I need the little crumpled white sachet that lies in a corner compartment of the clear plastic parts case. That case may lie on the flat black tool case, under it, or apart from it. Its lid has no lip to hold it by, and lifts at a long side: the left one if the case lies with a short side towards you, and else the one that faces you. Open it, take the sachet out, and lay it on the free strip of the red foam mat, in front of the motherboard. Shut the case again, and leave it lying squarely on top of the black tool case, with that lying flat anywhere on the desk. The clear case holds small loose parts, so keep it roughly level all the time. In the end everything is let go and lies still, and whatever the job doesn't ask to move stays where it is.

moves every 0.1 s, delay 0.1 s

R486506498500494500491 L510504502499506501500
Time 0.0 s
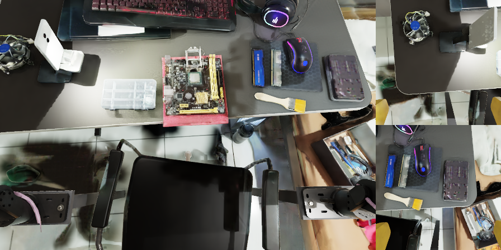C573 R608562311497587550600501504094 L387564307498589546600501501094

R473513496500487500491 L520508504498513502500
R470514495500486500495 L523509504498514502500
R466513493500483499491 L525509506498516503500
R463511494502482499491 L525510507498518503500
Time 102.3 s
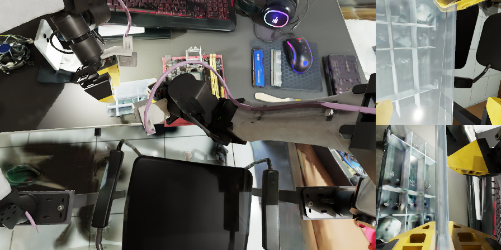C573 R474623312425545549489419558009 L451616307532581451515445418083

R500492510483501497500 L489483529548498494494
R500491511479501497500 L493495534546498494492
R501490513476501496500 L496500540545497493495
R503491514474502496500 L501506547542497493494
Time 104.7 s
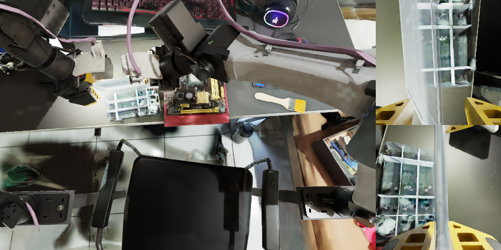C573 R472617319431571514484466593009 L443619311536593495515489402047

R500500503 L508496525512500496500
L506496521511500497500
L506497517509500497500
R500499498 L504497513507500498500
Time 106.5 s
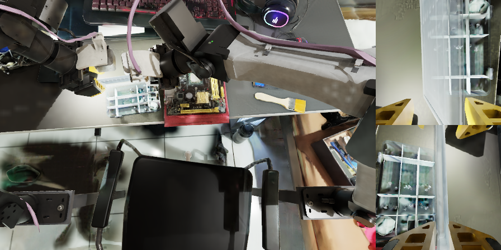C573 R472617320431571516485464592009 L445619317539592505515499401044

R500500499500500500527 L500499503
R500500499500500500527 L501498504
R500500499500500500521 L501498505
L502498505
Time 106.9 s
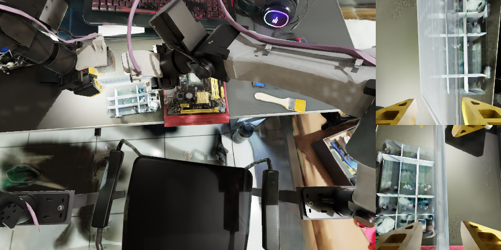C573 R473617321431571516485464592035 L445619317538592504514498401042

L502498505
L502498505
R508492497 L502498505
R515485495 L501500504
R521480492 L501501502
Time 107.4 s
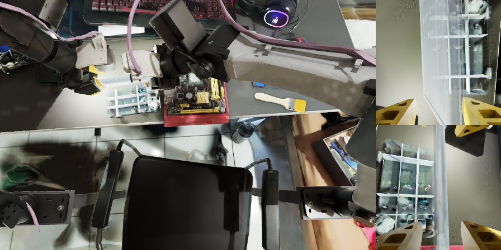C573 R474618320432572516485465592035 L445618318539592505514499401042

R523470492500500501500
R516475489497500500500 L500499505500500500493
R508486484494500498500 L500497509500500501493
R502502479490501494500 L500496512500500502491
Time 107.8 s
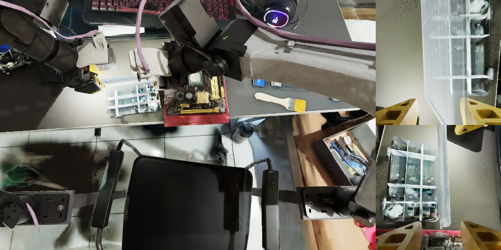C573 R478612318433572516485465593035 L445618319538592504514498401035

R499510476488501492500 L500498512500500503494
R493513478486502492500 L499501510499500504500
R490522480485502490500 L499504509499500505500
R492532485483503488500 L498506509499500505500
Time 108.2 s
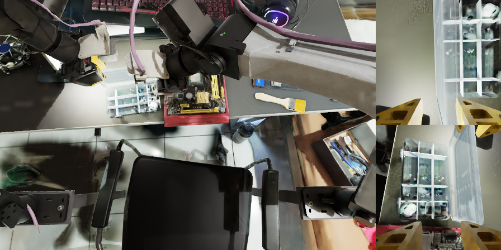C573 R477613314437577511484474595035 L446617324537593504515499401030

R495534488483503487500 L498507509499500505500
R497529490484502488500 L497506508499500504500
R498522489486501490500 L498505506
R499517488488501492500 L497503503
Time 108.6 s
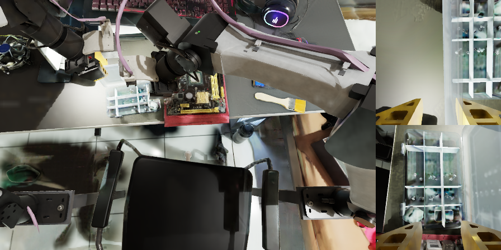C573 R474621314446584504485486598035 L446619327534594503515498401030

R500516487488500493500 L497502502
R499516488489500493500 L497502502
R498516488489500494500 L498503503
R499517488489500494500 L498503503
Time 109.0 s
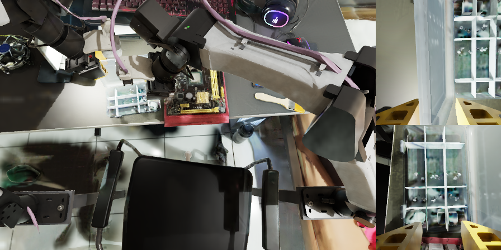C573 R473623315450586499485492599035 L446619327534594503515498401030

R500515487490500494500 L498503502
R501511488492500496500 L498502501
R502509488493500497500 L498502501
R502507488494500498500 L498502500
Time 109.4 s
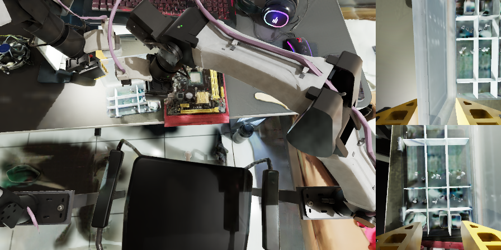C573 R473625314453588496485496599035 L446620328534594503515498401030

R501506489494500498500 L498501500
R500506489495500498500 L498501500
R500506490495499499500
R499504494497499499500
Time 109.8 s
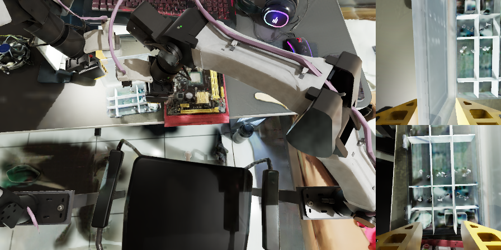C573 R473626312454588493485500599035 L445620328533594503515499401030

R499503497
hold
hold
R499498502
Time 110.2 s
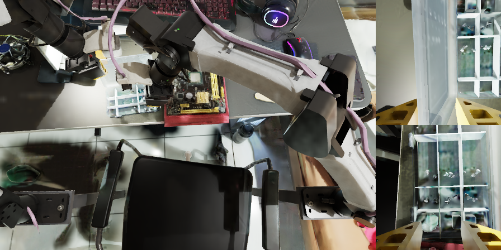C573 R473627311455589491485502599035 L445620328533594504515499401030

R499498502
R499499501
hold
hold
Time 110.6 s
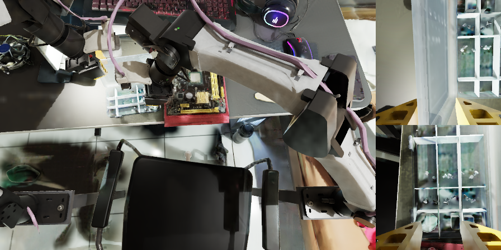C573 R473627311454588492485501599035 L445620328533594504515499401030

hold
R502507499
R504513497
R505517495
R504512495
R498498499503500505500
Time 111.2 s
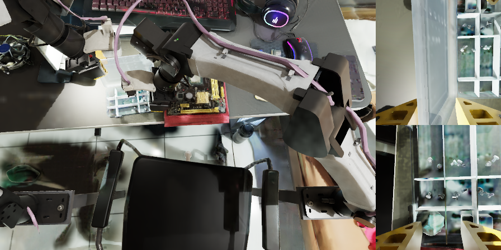C573 R475636310457590489485505599035 L445620328533594503515499401030

R497495499503500504500
R498497499502500503500
R498498500
R499499501
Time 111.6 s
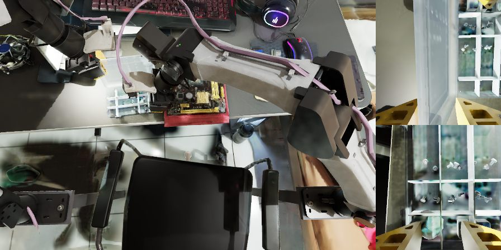C573 R474636310454588491485502599035 L445620328533594503515499401030

R500500502
R500500504
R500500506
R499500508
R499500510
R500501507
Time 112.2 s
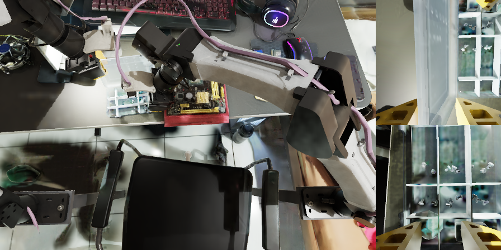C573 R473636311453588491485501599035 L445620328533594503515499401030

R502501504
R503497502
R503492502
R503490500
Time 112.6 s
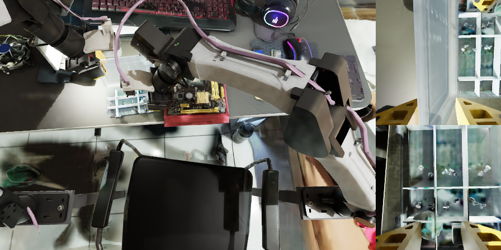C573 R473636311454588491485502599035 L445620328533594503515499401030

R502489498
R501491496
R501491495
R501491495
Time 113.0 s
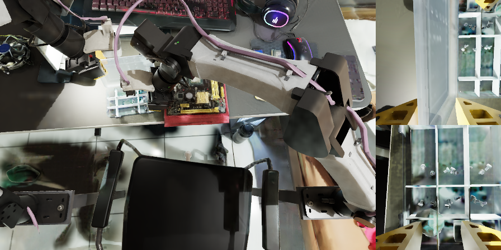C573 R473635311454588491485502599035 L445620328533594503515499401030

R501491495
R501488497
R501488497
R501487497
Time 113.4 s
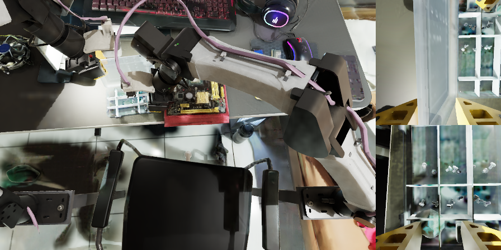C573 R473636310455589490485503599035 L445620328533594503515499401030

R500488498
R500489500
R500491502
R501494503
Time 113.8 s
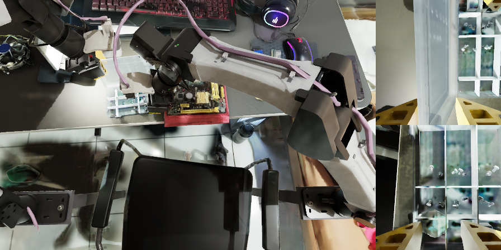C573 R473634309454588491484502599035 L445620328533594503515499401030

R501498503
R501500503
R501501503
R501501502
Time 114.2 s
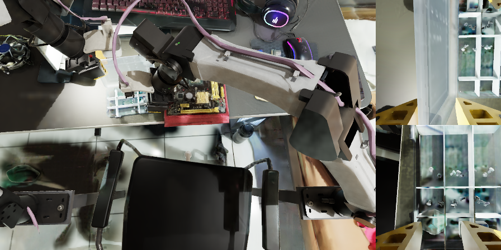C573 R473633309454588491484502599035 L445620328533594503515499401030

R501501502
hold
R499502500
R497503498
R496505498
R495506499
R495508500
R495510501
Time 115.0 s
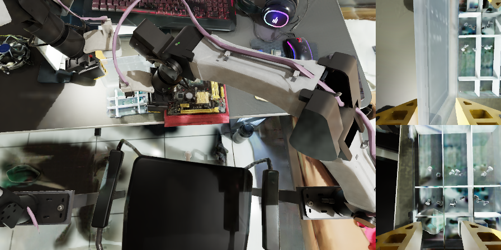C573 R473633309454588492485501599035 L445620328533594503515499401030

R494512502
R494513504
R494515506
R495518507
R497521505
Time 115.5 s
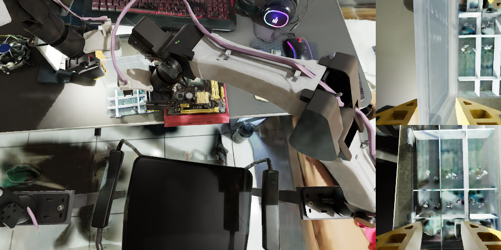C573 R472631310452588493485500599035 L445620328533594503515499401030

R497522502
R498520500499499498495
R497518501499499498495
R498517501499499498495
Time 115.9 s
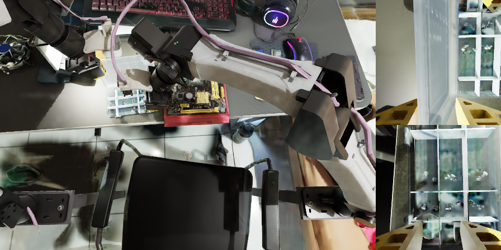C573 R472632310453588493485500599031 L445620328533594503515499401030

R498518501499499498495
R501518499499499498495
R501512499499499499495
R500505500500499500495
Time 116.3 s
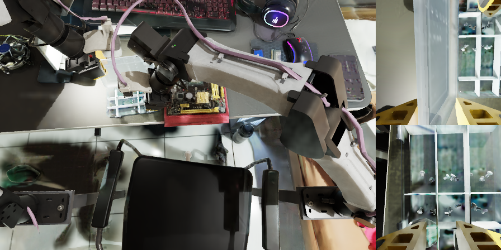C573 R471636310454588492485501599024 L445620328533594503515499401030

R500504499500499500495
R500504499500499500495
R501504500500499500495
R501504500500499499495
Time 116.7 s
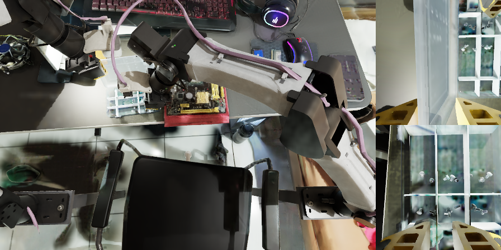C573 R471636310453588492485501599017 L445620328533594503515499401030

R501504499499500499495
R501504498
R502503499
R502503500
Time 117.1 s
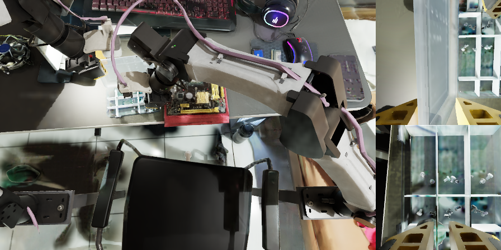C573 R471636310453588492484501599013 L445620328533594503515499401030

R502503500
R501503499
R501503499
R501503499
R502502500
R501502500
R501502500
R501502499
R501502499
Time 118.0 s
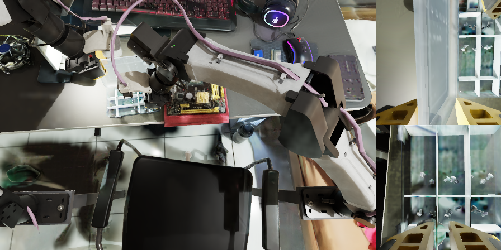C573 R471636310453588491484501599013 L445620328533594503515499401030

R501502499
R502502499
R502502500
R502502500
R501502499
R501502499
R501497499
R502491500
R501488499
R500483500
R500483498501500500515
R499482498501500501515
R498481498501500502521
